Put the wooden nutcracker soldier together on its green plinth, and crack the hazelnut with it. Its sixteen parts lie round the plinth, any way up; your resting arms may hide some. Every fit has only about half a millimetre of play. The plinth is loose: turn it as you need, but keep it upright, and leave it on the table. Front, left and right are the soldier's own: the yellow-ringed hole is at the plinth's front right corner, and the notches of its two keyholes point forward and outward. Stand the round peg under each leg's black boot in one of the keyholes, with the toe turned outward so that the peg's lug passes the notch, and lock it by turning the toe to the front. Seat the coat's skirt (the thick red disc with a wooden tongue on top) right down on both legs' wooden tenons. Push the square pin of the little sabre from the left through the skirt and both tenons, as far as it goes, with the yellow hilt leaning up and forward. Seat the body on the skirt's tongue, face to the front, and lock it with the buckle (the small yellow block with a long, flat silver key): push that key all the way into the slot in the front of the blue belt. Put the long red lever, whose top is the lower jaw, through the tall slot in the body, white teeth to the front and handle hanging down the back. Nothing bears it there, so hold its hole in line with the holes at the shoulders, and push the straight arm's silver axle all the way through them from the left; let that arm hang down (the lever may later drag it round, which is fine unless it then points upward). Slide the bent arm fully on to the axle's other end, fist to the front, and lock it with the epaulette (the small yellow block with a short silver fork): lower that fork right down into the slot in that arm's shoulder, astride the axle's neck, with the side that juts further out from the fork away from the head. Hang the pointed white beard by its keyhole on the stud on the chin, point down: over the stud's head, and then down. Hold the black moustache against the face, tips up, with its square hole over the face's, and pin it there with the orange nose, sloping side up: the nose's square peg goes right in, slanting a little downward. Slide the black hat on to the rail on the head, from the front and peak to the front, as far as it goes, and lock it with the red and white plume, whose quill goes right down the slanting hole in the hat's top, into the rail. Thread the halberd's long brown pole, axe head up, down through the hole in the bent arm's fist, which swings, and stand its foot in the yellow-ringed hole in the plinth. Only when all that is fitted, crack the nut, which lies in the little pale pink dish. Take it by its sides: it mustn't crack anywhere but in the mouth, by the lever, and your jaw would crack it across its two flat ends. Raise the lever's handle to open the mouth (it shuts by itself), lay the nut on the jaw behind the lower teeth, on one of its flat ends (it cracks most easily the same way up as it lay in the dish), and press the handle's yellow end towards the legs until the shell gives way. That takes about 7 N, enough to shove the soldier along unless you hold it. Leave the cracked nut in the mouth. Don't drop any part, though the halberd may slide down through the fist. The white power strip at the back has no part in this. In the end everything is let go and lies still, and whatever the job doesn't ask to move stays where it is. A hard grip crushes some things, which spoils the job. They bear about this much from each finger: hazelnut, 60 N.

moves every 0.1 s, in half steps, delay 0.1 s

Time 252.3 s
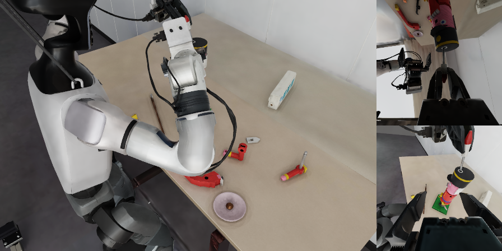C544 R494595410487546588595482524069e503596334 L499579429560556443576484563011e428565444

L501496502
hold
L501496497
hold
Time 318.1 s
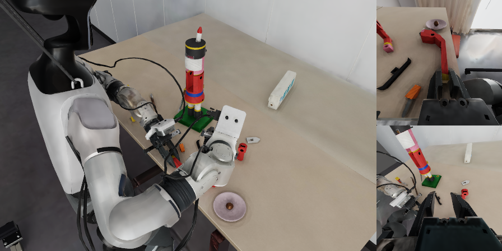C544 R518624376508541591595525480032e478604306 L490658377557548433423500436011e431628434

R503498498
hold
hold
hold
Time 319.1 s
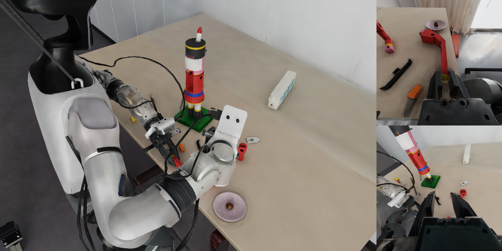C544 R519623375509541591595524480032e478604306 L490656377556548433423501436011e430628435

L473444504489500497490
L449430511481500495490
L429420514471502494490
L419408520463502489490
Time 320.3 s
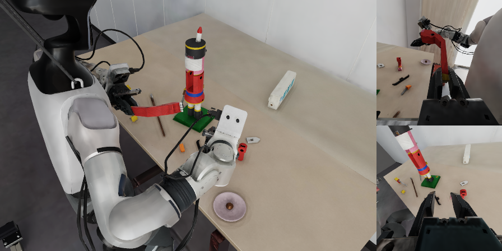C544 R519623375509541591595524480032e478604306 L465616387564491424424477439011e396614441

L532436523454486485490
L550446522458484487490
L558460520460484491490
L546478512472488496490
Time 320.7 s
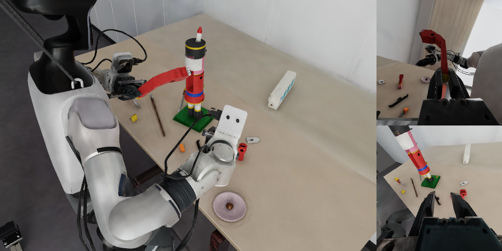C544 R519623375509541591595524480032e478604306 L473605390567464435426470440011e400621438

L540492509479492500490
L539494507484492500490
L538494506484494500490
L530500503487494501490
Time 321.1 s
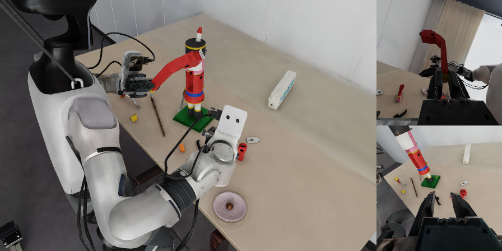C544 R519623375509541591595524480032e478604306 L480602392569455444428466439011e406627435

L524502502489496502490
L517502502494498501490
L514500501496498500490
L514500501496498500490
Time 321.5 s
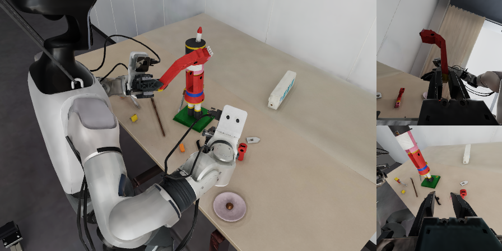C544 R519623375509541591595524480032e478604306 L484602392570453447429463439011e410630434

L514500501493498500490
L514500501495498499490e512514484
L513500499496498500490
L508502498
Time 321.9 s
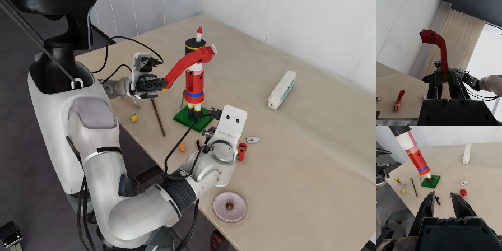C544 R519623375509541591595524480032e478604306 L486601392571450450430461440011e412631432

L503506498
hold
hold
hold
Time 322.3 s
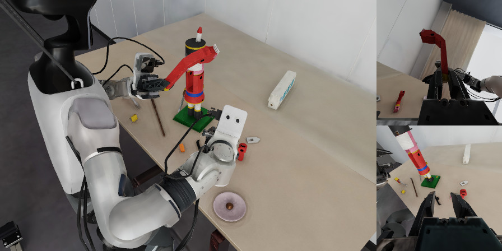C544 R519623375509540591595524480032e477605306 L487601392571451450430461440011e413632431

hold
R496494505505498501500
R491488508512498505500
R482476513526494508500
R474466520538490513500
R470458524543486514500
R469460523544486516500
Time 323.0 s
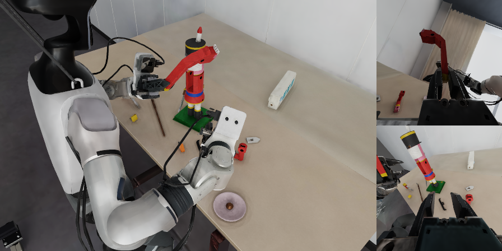C544 R516619377504526596594531487032e476608306 L487601392571451450430461440011e413632431

R469460523542486517500
R469460523542486517500
R467460524542486517500
R466460522545486518500
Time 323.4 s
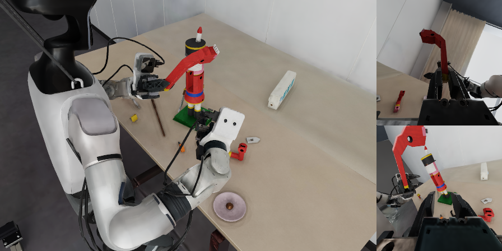C544 R511612382495498600591542505032e475615309 L487601392571451450430461440011e413632431

R465458523545486518500
R462458522544484516500
R462458522544484516500
R462458522544482516500
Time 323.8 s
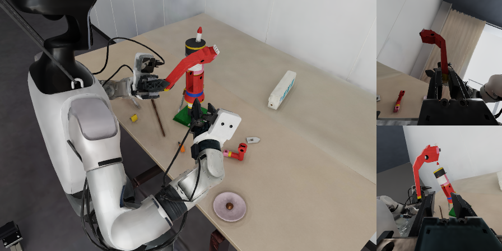C544 R507606384492474596586546520032e473622313 L487601392571451450430461440011e413632431

R460458523544482516500
R460458523544482516500
R460458523544482516500
R459458521544482516500
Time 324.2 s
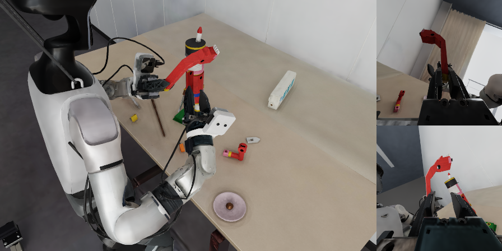C544 R503599388489449585580546538032e472629319 L487601392571451450430461440011e413632431

R459458521543482514500
R459458521543482514500
R462460522537484511500
R466462522528486509500
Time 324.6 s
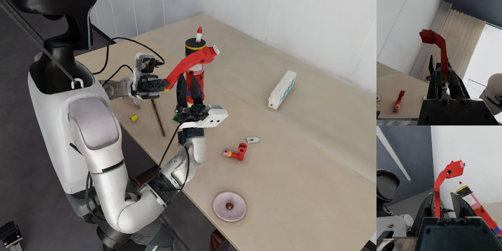C544 R498593391490428569573541554032e470635327 L487601392571451450430461440011e413632431

R472466523516488504500
R476468523508490502500
R479474519504492500500
R481478516503494498500
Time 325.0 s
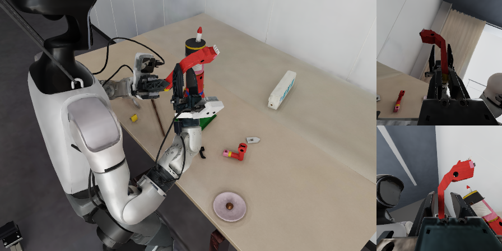C544 R496588394490422562571538560032e470637333 L487601392571451450430461440011e413632431

R483484510503494498500
R482490508502492499500
R482494506502492499467
R482494506502492499467
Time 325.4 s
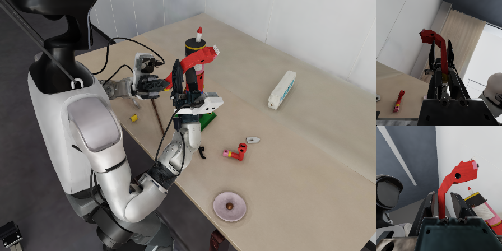C544 R496586395490422562571538560018e470637334 L487601392571451450431461440011e413632431

R482494506502492499482
R485494506503494501488
R487494505503494501490
R490496503500496500490
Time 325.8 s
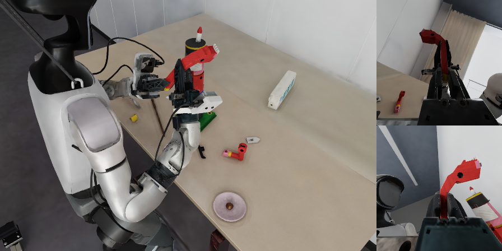C544 R495586395489421560570537561011e470637334 L487601393571450451431461439011e413632431

R490498503500496500490
R492500502
R493500504 L501504497
R493500504 L501504497
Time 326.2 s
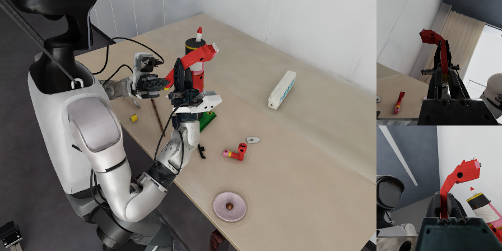C544 R495585395489421560570537561011e470637334 L487601393571450451430461439011e413632431

R495500503 L501504497
R494500501 L501504497
R494500501 L501504497
R495500503 L501504497
R495500503 L501504497
R495500503 L501504497501500502514
R495500503 L501504497501500502511
R496500500 L500502500500500500508
R500498496
R500498496
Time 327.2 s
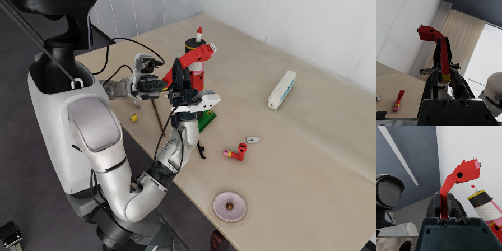C544 R494586396488421561568538562011e470637334 L487601392571451449430461440021e413632431

hold
L495504507
L490508511
L481514516
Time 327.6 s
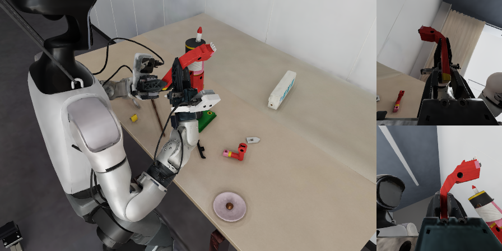C544 R494586396488421560569537562011e470637334 L486602393571451450430461440021e411632431

L479514519
L479512519
L482510517
L487506514
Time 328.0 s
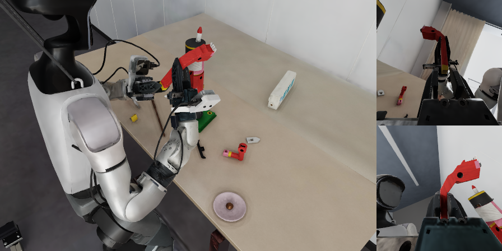C544 R494586396488421560569537562011e470637334 L482605395571451450430461440021e407631431

L489506513
L489506513
L489508513
L489508513
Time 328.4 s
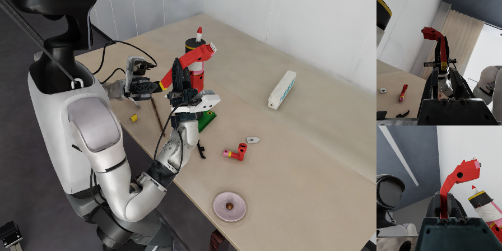C544 R494586396488421560569537562011e470637334 L480606396571450450430462440021e404630431

L493504511
L495502507
L499500505
L500500504
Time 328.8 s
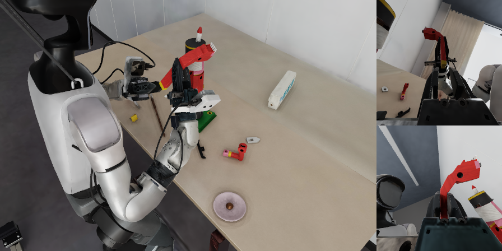C544 R494586396488421560569537562011e470637334 L479607397571450450430462440021e403630431

L500500504
L500500504
hold
hold
hold
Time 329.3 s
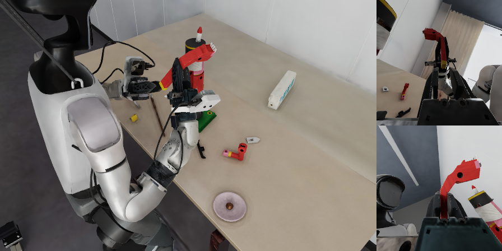C544 R494586396488421560569537562011e470637334 L479607398571450450430461440021e402629432

R498508504496498500490 L495508512504498502520
R492514507493494500490 L488514523507498505520
R485528511486490499490 L479526543513496511512
R480538514478486499490 L472532556519496512500
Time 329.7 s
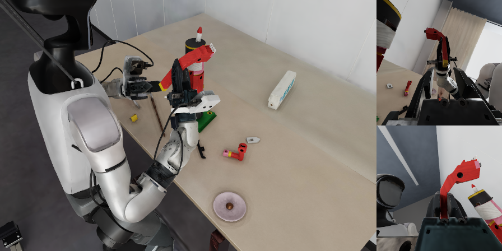C544 R493587396487423562568539563011e470637333 L477610402573455448432462437041e399626433

R481538516479486500490 L476528554516496512500
R480540517479486500490 L475528556518496511500
R480544517478486501490 L472532560520496511500
R478548518474484499490 L468538565524494514500
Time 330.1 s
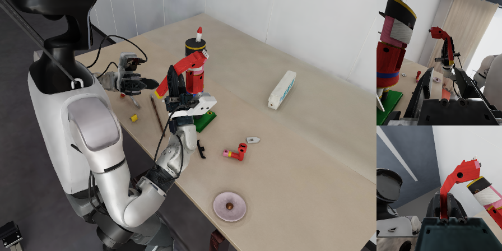C544 R490593398482430569564545563011e470636330 L472615410577467445436463433041e394619436

R485534514481488499490 L481522546516496507500
R485534514482488501490 L478522545517496509500
R481540516478488501490 L471528554520498511500
R477548516475486501490 L466536564527496514500
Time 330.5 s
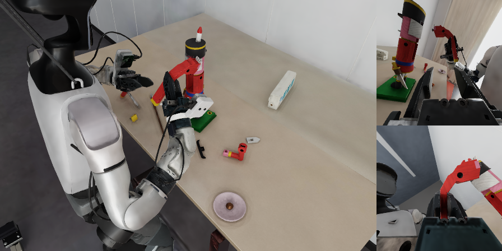C544 R487598400476438575559552562011e471634328 L467621418579479443439466428041e391612438

R475552517473484502490 L463536568529496513500
R476554519472482500490 L460536567530498515500e489476502
R480550517473484502490 L465530562526498513500
R481548518475486501490 L462532562530500515500
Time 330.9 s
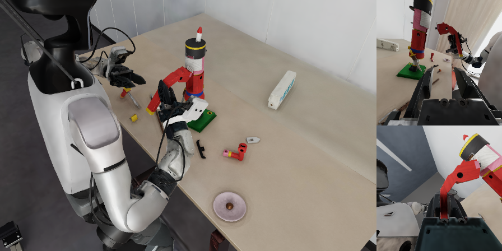C544 R482608403467452581553562558011e473633326 L459628430581496442443473422041e388606439

R483548519475486501490 L456536563534500519500
R487538517479488500490 L464528553530500515500
R494530517484490500490 L462526554531502517500
R502524520487494501490 L456528560535502521500
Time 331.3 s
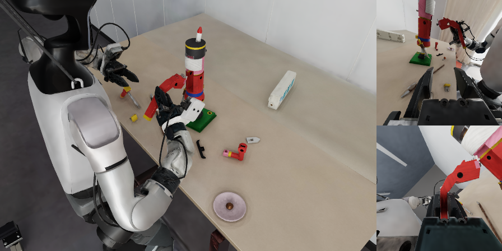C544 R479613406461460583549567555011e475632327 L453632437580512441444479420041e388603440

R504518514491496501490 L468520549528500516500
R506512510494498501490 L468518544528502516500
R507506508 L467516542528504516500
R507504508 L470514540527504514500
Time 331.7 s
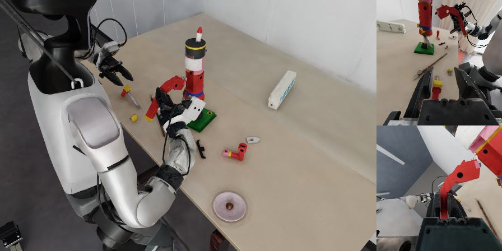C544 R480615408459464584548570553011e477632328 L447636444576529442443486419041e388600441

R505504504 L473510537525502515500
R504502502 L475508533525502515500
L477506532525504515500
L484504528519502510500
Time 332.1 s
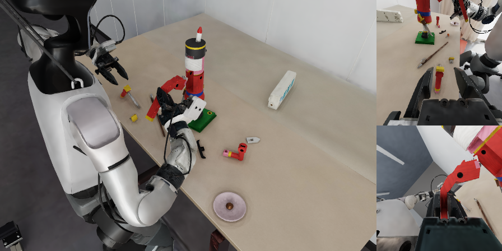C544 R480616408459464584548570553011e477632329 L442638448570544444441492420041e389596441

L487504526519502510500
L486502524519502510500
L486504524520502511500
L488502523518500511500
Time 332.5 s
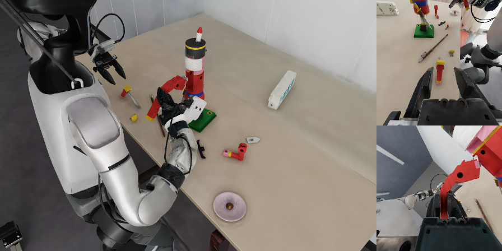C544 R480616409459465584548570553011e477632329 L439639451565553446438495421041e390593442

L490500522518500511500
L492500521517500509500
L497498515512500505500
L501496513509500499500
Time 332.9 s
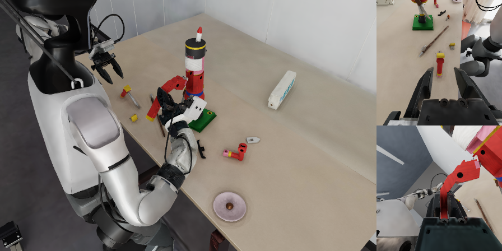C544 R480616409459465584548570553011e477632329 L437640453561561449437497422041e390590442

L503496512506498499500
L501498513
L501498513
L500498512
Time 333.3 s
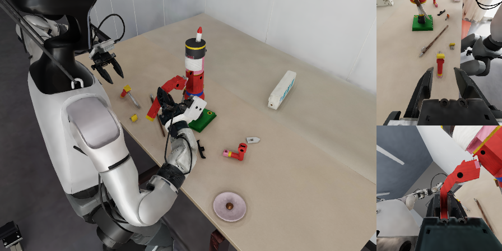C544 R480616409459465584548570553011e477632329 L437640453560562450437499423041e390590442

L502498511
L501498506
L500498504
hold
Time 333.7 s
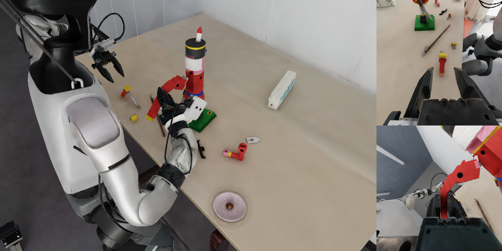C544 R480616409459465584548570553011e477632329 L437639454561562451438500422041e391589442

hold
hold
hold
L505504497
L510510494498502501500
